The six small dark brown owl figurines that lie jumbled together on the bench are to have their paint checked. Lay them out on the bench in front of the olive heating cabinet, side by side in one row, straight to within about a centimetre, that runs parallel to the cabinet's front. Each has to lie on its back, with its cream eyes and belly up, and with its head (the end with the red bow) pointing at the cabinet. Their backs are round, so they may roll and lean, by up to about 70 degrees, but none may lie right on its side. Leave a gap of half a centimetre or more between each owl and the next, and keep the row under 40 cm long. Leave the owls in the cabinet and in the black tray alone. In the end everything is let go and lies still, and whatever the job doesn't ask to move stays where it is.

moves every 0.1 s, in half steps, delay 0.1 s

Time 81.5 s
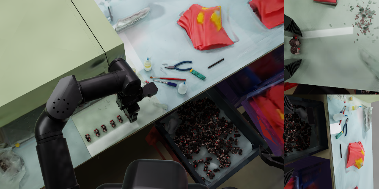C568 R611739301469558576592499539094e601744193 L479786336491599494551500414044e433684307

L495500503
hold
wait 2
L502502502500496500500
L503506505500492500500
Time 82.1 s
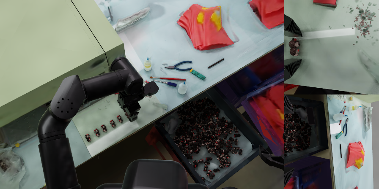C568 R611739301469558576592499539094e601744193 L478786337489599494552500415044e435684307

L503506505500494500480
L500504500500498500480
L500502498498500500484
L500502498498500500493
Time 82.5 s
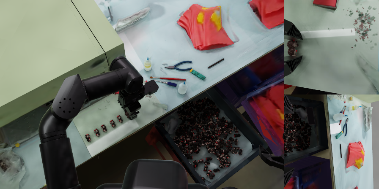C568 R611739301469558576592499539094e601744193 L479787338489599494555500416031e436684308

L500502500500500500493
L502502498500500500493
L502500498508500487490
L502500498517500474490
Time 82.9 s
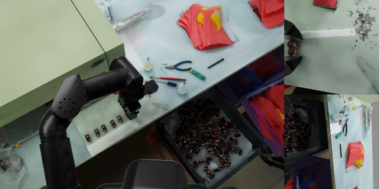C568 R611739301469558576592499539094e601744193 L479787338491599495555501416031e433684307

L497498495518500469504
L499498496518502469500e397504464
L499498494520502469490e402510456
L497498491519502471490
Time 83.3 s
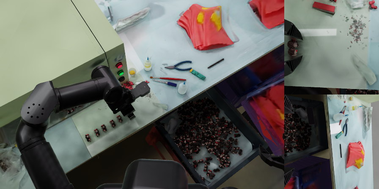C568 R611739301469558576592499539094e601744193 L480786339513599509555500416031e414686301

L497498491517502471504
L499496492518502469500
L499496492518502469490
L499496492518502469490
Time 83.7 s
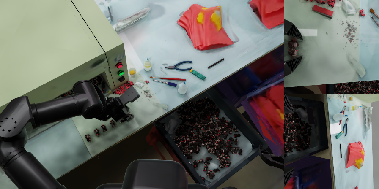C568 R611739301469558576592499539094e601744193 L479785339534591523553501415031e396691290

L499498492516502468504
L498502489515500470500
L495502491517500471490
L498502489516500468490
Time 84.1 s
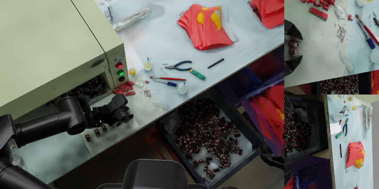C568 R611739301469558576592499539094e601744193 L480784339554577534552501415031e384698277

L494504489516500468504
L494506491515500470500
L493510493515500470490
L493512495515500470490
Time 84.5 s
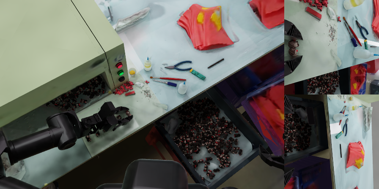C568 R611739301469558576592499539094e601744193 L480782338570557543552501414031e378704266

L491516494507500483514
L490514496500500498514
L498502502500500500512
L498498502500500500505
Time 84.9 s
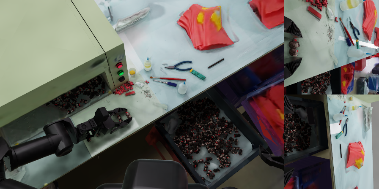C568 R611739301469558576592499539094e601744193 L479784337575548545551499414041e377708263

hold
hold
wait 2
L500488500
L500476500
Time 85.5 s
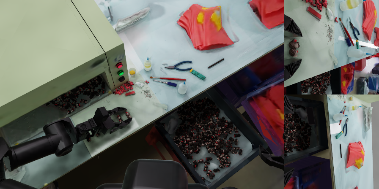C568 R611739301469558576592499539094e601744193 L479784337575548545551499414044e377707263

L502468502
L502468502
L502468500
L502476500
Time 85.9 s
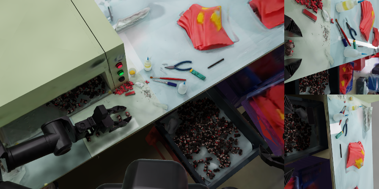C568 R611739301469558576592499539094e601744193 L479779337575548545552499414044e376706261

L502488500
hold
hold
hold
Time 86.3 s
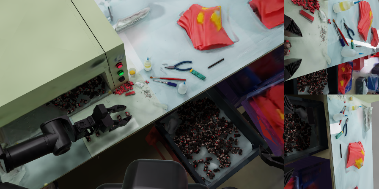C568 R611739301469558576592499539094e601744193 L479776337575548545551500414044e376705260

L494498497e497500493
L482492489497502506500e490496476
L463486479496504511500e484492454
L444478470493506515500e479486435
L424478458490504521500e480480419
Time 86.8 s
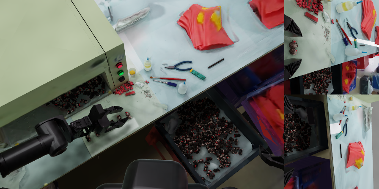C568 R611739301469558576592499539094e601744193 L473775334574554541549500413044e374703253

L403476449487502526500e482472407
L389476438484502532500e487464402
L380476432484498534500e495460404
L383478429484496536500e501456411
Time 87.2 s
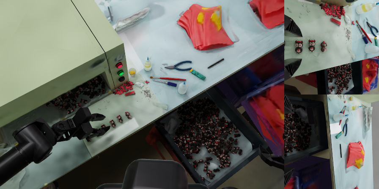C568 R611739301469558576592499539094e601744193 L453771322562572533548499412044e370697236

L392482430484494534500e507458424
L416484445487494526500e508466443
L449490465491496515500e506478465
L482496485497498506500e502492486
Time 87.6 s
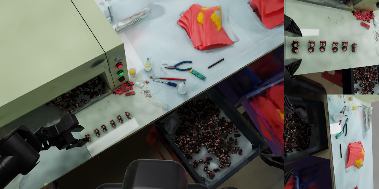C568 R611739301469558576592499539094e601744193 L433768309544586526551500414044e371690222

L497500495
hold
hold
hold
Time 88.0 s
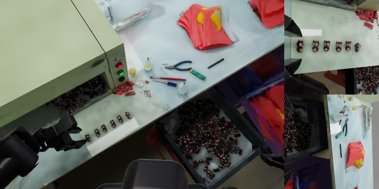C568 R611739301469558576592499539094e601744193 L432767308543587526552500414044e371689220

hold
hold
hold
hold
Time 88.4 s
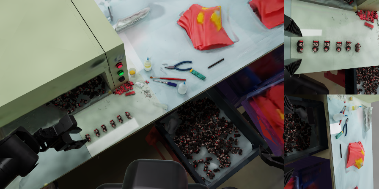C568 R611739301469558576592499539094e601744193 L432767308543587526552500414044e371689220

hold
hold
hold
hold
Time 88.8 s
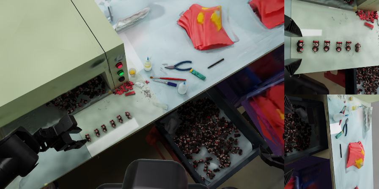C568 R611739301469558576592499539094e601744193 L432767308543587526552500414044e371689220

hold
hold
hold
hold
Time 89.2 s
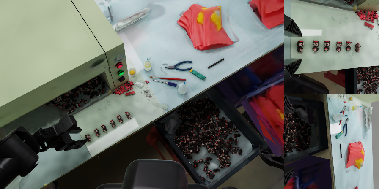C568 R611739301469558576592499539094e601744193 L432767308543587526552500414044e371689220

done
